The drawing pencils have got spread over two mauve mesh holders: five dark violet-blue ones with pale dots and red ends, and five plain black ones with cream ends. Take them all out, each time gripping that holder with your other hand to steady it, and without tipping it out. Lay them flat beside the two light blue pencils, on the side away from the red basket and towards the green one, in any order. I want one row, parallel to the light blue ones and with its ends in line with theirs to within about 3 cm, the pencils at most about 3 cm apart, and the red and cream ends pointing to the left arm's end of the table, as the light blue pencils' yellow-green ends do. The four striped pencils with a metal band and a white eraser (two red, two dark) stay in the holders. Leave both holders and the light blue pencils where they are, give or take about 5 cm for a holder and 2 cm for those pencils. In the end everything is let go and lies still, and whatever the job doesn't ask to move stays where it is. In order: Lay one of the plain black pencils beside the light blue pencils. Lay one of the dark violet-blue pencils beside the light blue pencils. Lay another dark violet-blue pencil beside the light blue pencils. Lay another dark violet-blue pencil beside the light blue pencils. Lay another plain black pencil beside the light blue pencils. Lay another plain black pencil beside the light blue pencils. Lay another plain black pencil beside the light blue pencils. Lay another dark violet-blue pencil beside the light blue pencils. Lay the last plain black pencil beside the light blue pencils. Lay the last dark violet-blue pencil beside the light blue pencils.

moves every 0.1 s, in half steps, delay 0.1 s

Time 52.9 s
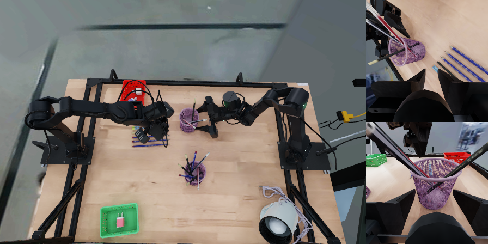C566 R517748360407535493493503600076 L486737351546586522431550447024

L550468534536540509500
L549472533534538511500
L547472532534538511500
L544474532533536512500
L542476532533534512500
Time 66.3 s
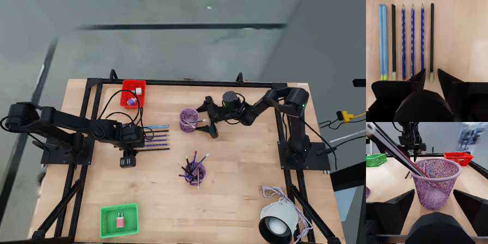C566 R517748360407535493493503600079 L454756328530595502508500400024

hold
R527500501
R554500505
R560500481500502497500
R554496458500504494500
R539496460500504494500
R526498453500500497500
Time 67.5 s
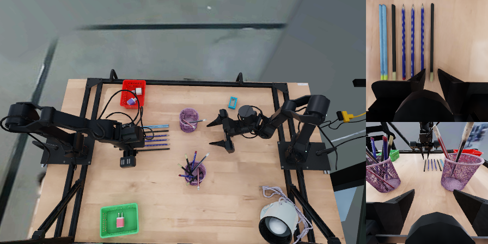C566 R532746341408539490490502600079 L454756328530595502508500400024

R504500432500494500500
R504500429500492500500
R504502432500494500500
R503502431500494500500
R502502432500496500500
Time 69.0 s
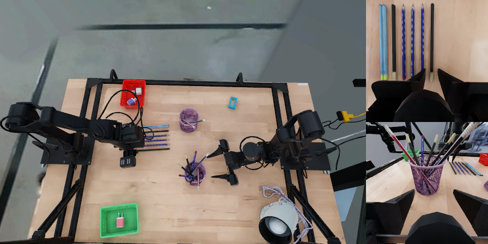C566 R532747307408536484482499598079 L454756328530595502508500400024

R496500490
R497500489499500501500
R498502490
R500502494
hold
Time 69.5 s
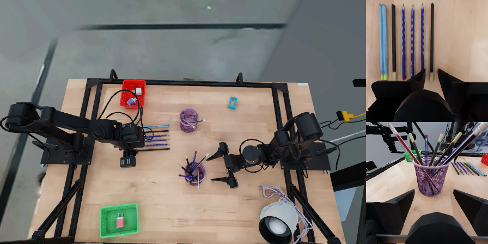C566 R531747304408536483482500598079 L454756328530595502508500400024

hold
hold
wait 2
R479500493
R439502483
R430502480
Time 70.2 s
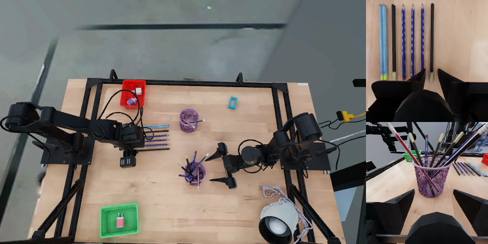C566 R528747303408536483482500598079 L454756328530595502508500400024

R460502489
R491502497
hold
hold
hold
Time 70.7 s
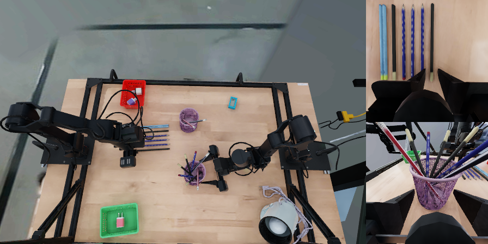C566 R521748301408536483482500598079 L454756328530595502508500400024

R500500500500500500460
R500500500500498500460
R500500500500500500460
R499500501500500500460
R500500500500500500460
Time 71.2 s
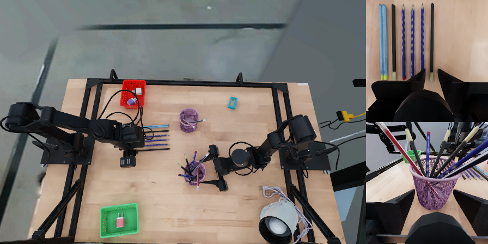C566 R521748301408536483482500598078 L454756328530595502508500400024

hold
hold
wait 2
L504496499501504501500
L520486497507512501500
L538470495516524501500
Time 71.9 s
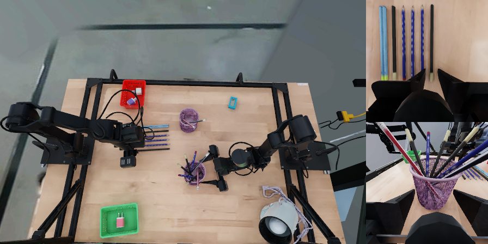C566 R521748301408536483482500598078 L455756328530595502506501400024

L554456491523538500500
L568444485530548501500
L577436477535554501500
L584428467538560501500
L584422459541564504500
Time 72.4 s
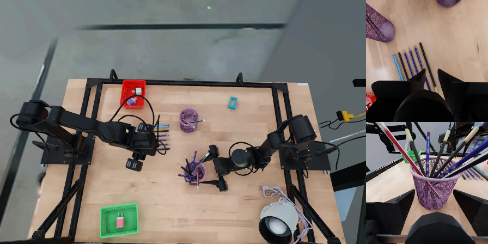C566 R521748301408536483482500598078 L471743324532594512469523408024

L583420449542564502500
L575422445542564502500
L565426441541560504500
L556430440540554505500
L546440444535546504500
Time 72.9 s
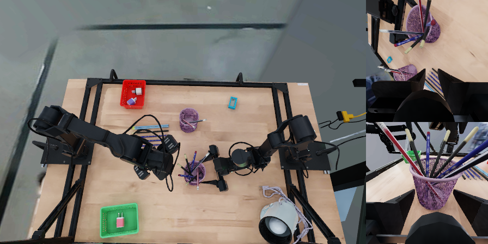C566 R521748301408536483482500598078 L490725311540588524427547450024

L534450450530540504500
L525464463523530502500
L512478479514518500500
L504492493506506500500
hold
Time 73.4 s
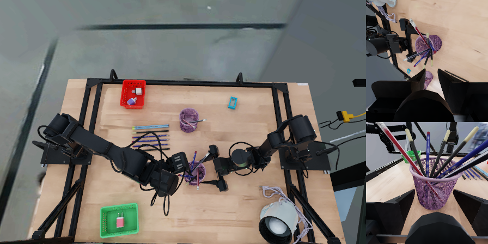C566 R521748301408536483482500598078 L496715301546584529417552482024

hold
hold
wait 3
L507508501
L520532505499502499500
L531560511
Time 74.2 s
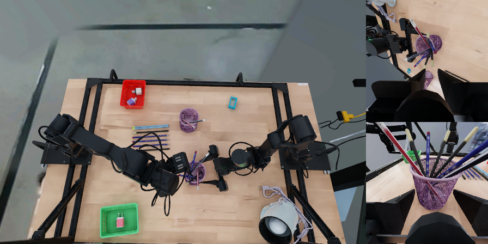C566 R521748301408536483482500598078 L497717301546584529417552481024

L534576516500502497500
L531568519
L520548514
L509520506
L501504501
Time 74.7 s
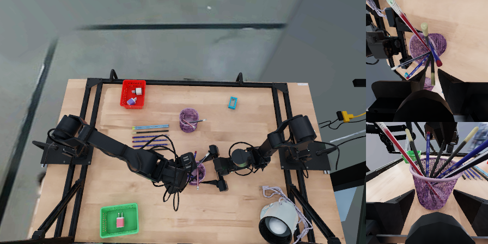C566 R521748301408536483482500598078 L504731305548583529418554482024

hold
hold
hold
L499500499499502499476
L500500500500500500476
L500500500500500500487
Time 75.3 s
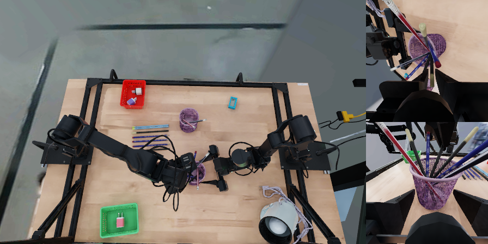C566 R521748301408536483482500598078 L504731305548583528418554482010

L500500500500500500495
L500502500500500500495
L499500499500500500495
hold
L497494503497498500495
L487480513487492504495
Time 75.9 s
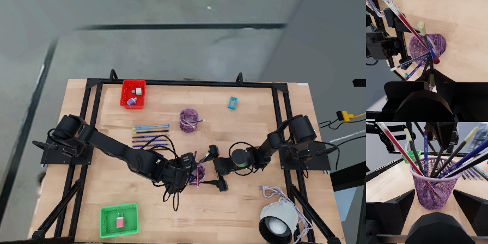C566 R521748301408536483482500598078 L504731305548583528418554482006

L472460523476484507495
L457442533468476510495
L441430535461470512495
L431424534458468512495
L424426527459468513495
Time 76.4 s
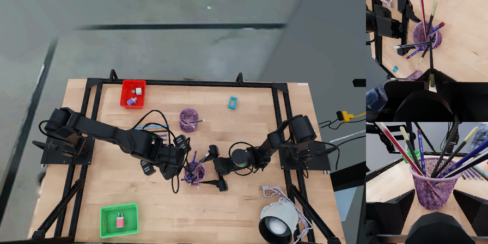C566 R521748301408536483482500598078 L495719312537592515420539455006

L425432520462470513495
L437444514470474510495
L459466505480484506495
L483484500492494503495
L497496500
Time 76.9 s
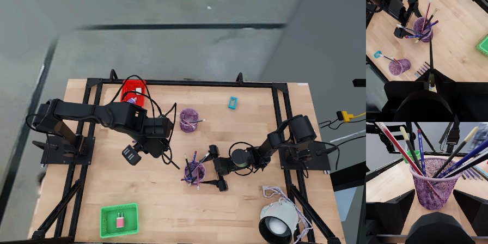C566 R521748301408536483482500598078 L480705316527596499430518431006

hold
hold
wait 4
L500504500499496499495
L494514503497488497495
L487526507494476497495
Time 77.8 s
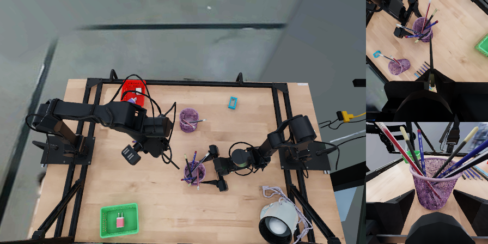C566 R521748301408536483482500598078 L480705316527596498431518430006

L482542513490464496495
L478552517487454493495
L471562516484448493495
L466568518484446493495
L461572518484446493495
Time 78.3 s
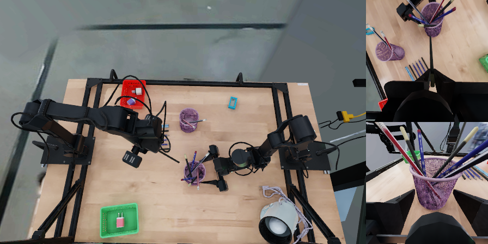C566 R521748301408536483482500598078 L474717319532595500461513409006

L456572516483446492495
L461566515483452492495
L463558512486460495495
L470544510490468496495
L480528506494480497495
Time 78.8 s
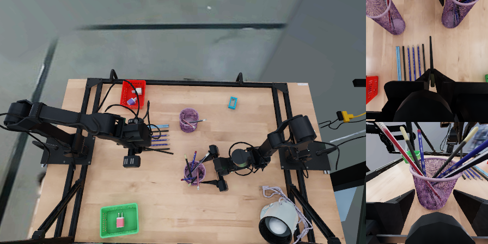C566 R521748301408536483482500598078 L465733323537593502501502400006

L492512503497492497495
L499502499
L500500500
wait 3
L497512500
L493540499
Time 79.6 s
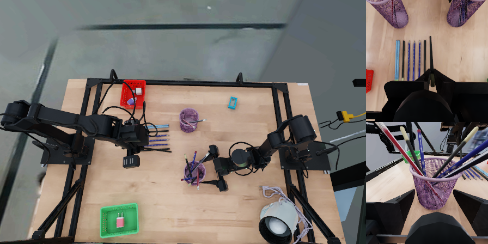C566 R521748301408536483482500598078 L463735323538592503508500400006

L484572496
L472594495
L463598495
L460584498
L469554498
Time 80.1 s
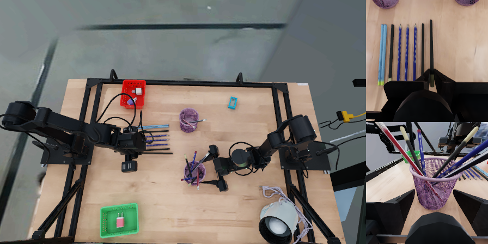C566 R521748301408536483482500598078 L458753322539592503507500400006

L484524499
L494508500
hold
L497502500
L496502499
hold
L496502501
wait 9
L500500500500500500520
L500500500500500500520
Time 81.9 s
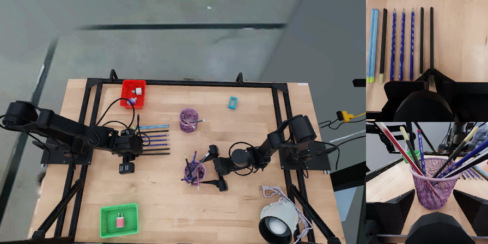C566 R521748301408536483482500598077 L455758322539592503507500400007

L500492500500500500516
L503480500
L504484499
L504494499
hold
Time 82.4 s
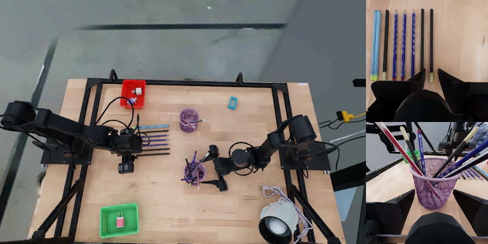C566 R521748301408536483482500598077 L454756322538593503507500400025

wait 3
L503496500
L511490500501506501500
L523480497506514503500
L535470495509520503500
L544464492510526501500
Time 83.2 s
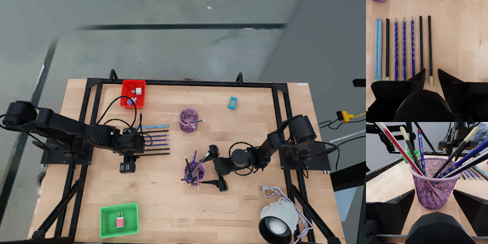C566 R521748301408536483482500598077 L458754322537593503502503400025

L551458491511530503500
L558454492513536504500
L565448490513540504500
L566444489514544505500
L568442487516546504500
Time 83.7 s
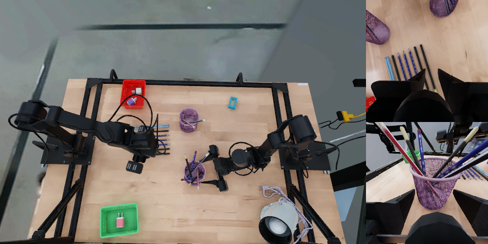C566 R521748301408536483482500598077 L471743320535594502472512405025

L568444487516548504500
L568446487516550504500
L566448486516550504500
L562450488514550505500
L558454486514548505500
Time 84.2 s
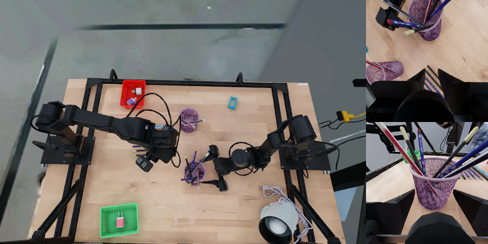C566 R521748301408536483482500598077 L488730317531595499435521427025

L554456488514548503500
L548462488514546503500
L542466491511542503500
L537470491511540503500
L530476492509536503500
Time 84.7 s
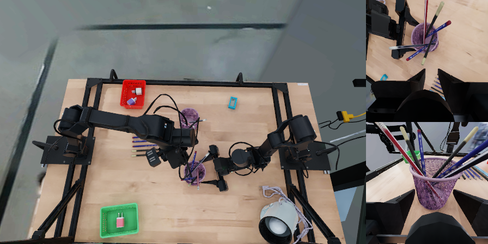C566 R521748301408536483482500598077 L501721314527596498412524460025

L524480493507530501500
L518486493504524501500
L513490496504518501500
L507494498503510500500
hold
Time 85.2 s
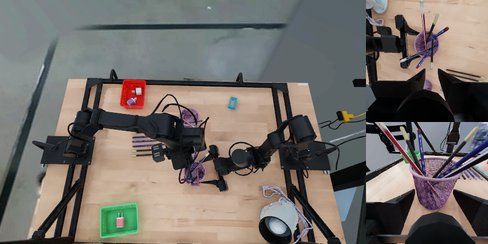C566 R521748301408536483482500598077 L505717313525597496405524481025

hold
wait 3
L507528498503504503500
L520578494507510504500
L518596495507510504500
L508558497503506503500
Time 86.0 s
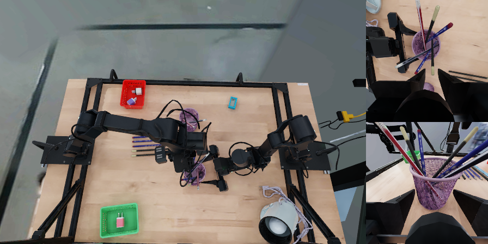C566 R521748301408536483482500598077 L508726312523597498404523486025

L503512500
hold
hold
hold
hold
L500500500500500500475
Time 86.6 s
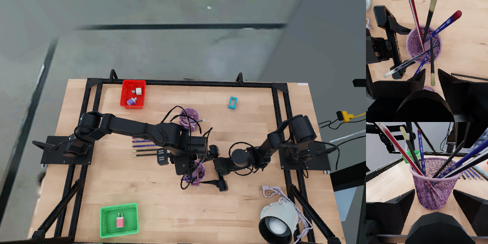C566 R521748301408536483482500598077 L508731312523597498403522488025

L500498500500500500475
L500498500500500500487
L499500501500500500495
L499502501501500501495
L500500500501500501495
hold
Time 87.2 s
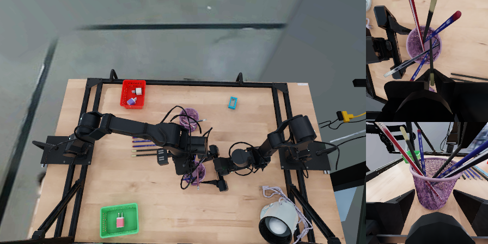C566 R521748301408536483482500598077 L508730312523597498403522488006

hold
hold
hold
L489482512499494499495
L464438543493478499495
L428390572487460499495
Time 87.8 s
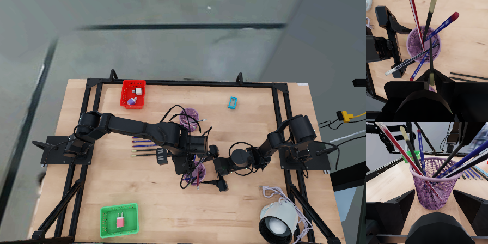C566 R521748301408536483482500598077 L507727314523597499404523485006

L402364584484448499495
L397380570486452497495
L424422544490468499495
L465468516496486499495
L492494503
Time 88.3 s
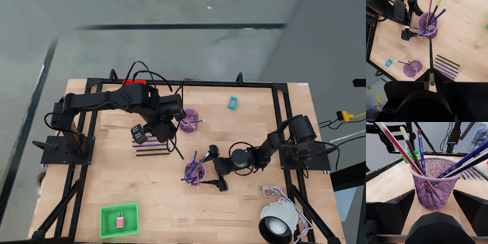C566 R521748301408536483482500598077 L488702329525597498415521451006

hold
hold
hold
L499502499
L497506497499494501495
L496512493497486500495
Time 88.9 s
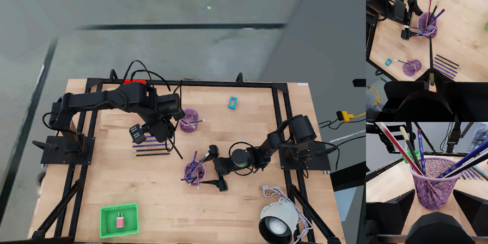C566 R521748301408536483482500598077 L487702329525597498416521451006

L493516490496478499495
L488524489494474497495
L484528485491470497495
L481532482490464496495
L478538482490460496495
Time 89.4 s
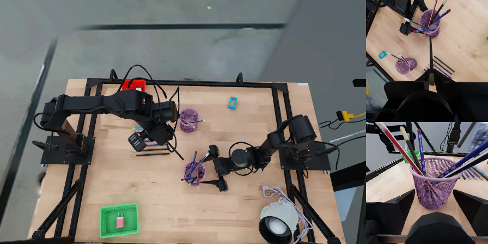C566 R521748301408536483482500598077 L484707326527596499428519433006

L476540482490458496495
L473546482489456495495
L470546482487456493495
L466550484487456493495
L464550485487458493495
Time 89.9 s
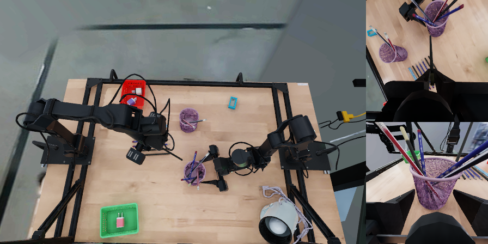C566 R521748301408536483482500598077 L477717322531595501458515410006

L464552485484458493495
L464550488484460493495
L464548491486464495495
L469544492489468495495
L473538493490472496495
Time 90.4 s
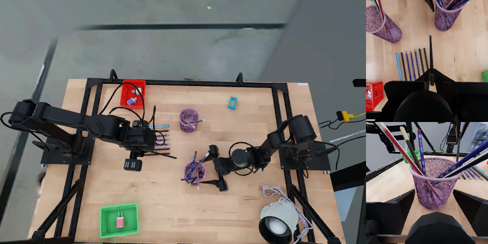C566 R521748301408536483482500598077 L468729319536593502492506400006

L477530495491476494495
L483522495493484496495
L490514499496490499495
L497506500
hold
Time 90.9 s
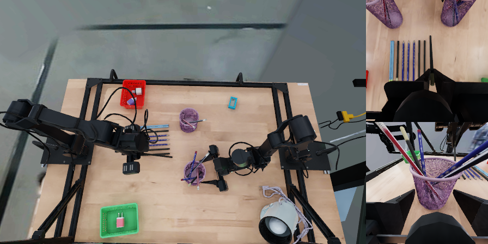C566 R521748301408536483482500598077 L464735318538593503507501400006

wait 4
L497512500
L493538496
L483572495
L473594496
L463598498
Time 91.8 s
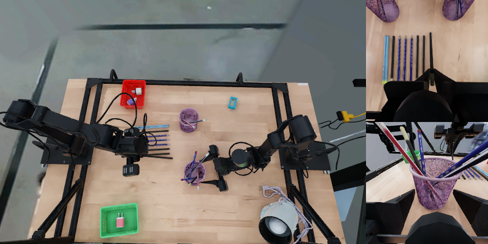C566 R521748301408536483482500598077 L462744317538592503508500400006

L460584498
L470554499
L486522500
L496506499
hold
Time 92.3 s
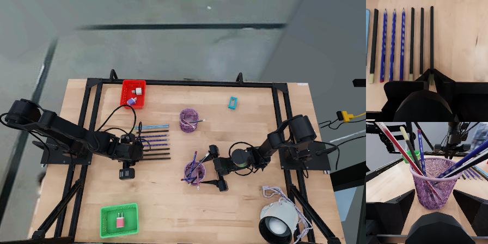C566 R521748301408536483482500598077 L455758317538592503508500400006

hold
hold
L499500501500500500520
L499500501500500500520
L500490500500500500515
L501482499
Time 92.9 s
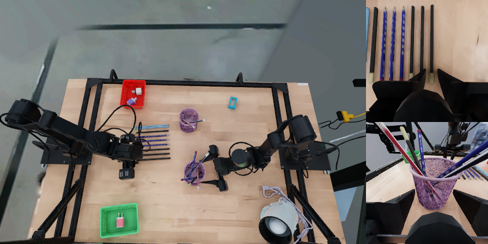C566 R521748301408536483482500598077 L455758317538593504508501400024

L503484500
L503494500
hold
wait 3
L503496497
L510490496497498500500
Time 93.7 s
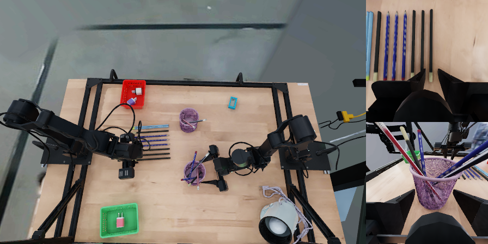C566 R521748301408536483482500598077 L455756317538592504508501400024

L521482493496494501500
L532474490493492502500
L542466485490490502500
L551460479489486503500
L556454476487484504500
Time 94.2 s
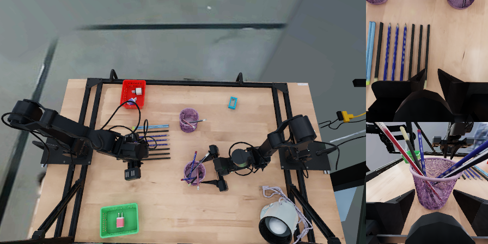C566 R521748301408536483482500598077 L463750314537593501514495401024

L559450474486482503500
L563446472485480505500
L566446469485480505500
L567444471485480505500
L565446471483478506500
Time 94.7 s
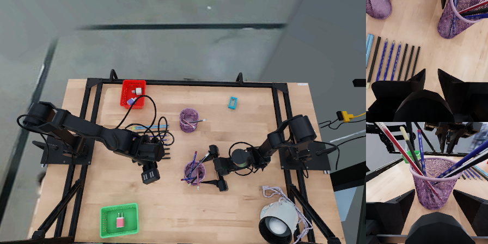C566 R521748301408536483482500598077 L478738307533594496531485406024

L562448471483478509500
L559450468485478507500
L553454471485478507500
L549458472485478507500
L545462477485480507500
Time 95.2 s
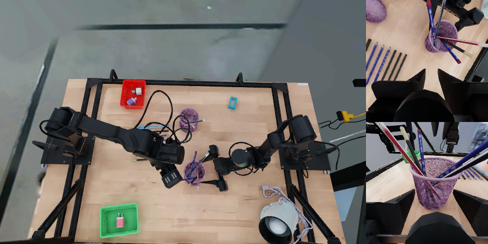C566 R521748301408536483482500598077 L494726300529595490550476417024

L538466475487482507500
L532470478489482506500
L527476481489484506500
L522480485492486506500
L517484488493490504500
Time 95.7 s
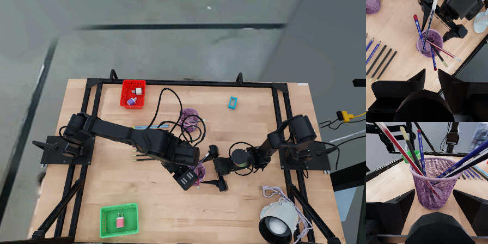C566 R521748301408536483482500598077 L502719294525595484564471429024

L511488491494492503500
L506494494
L503498497
hold
hold
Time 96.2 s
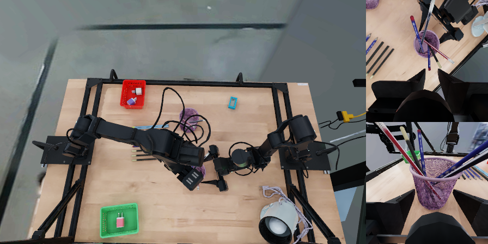C566 R521748301408536483482500598077 L505717293524595483568471433024

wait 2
L506528494500500503500
L515580487497500506500
L515598484497500506500
L507558490
L501514499
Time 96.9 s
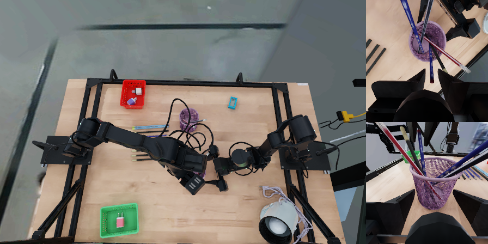C566 R521748301408536483482500598077 L506730291521596481569472433024

hold
hold
hold
hold
L500498500500500500476
L500498500500500500476
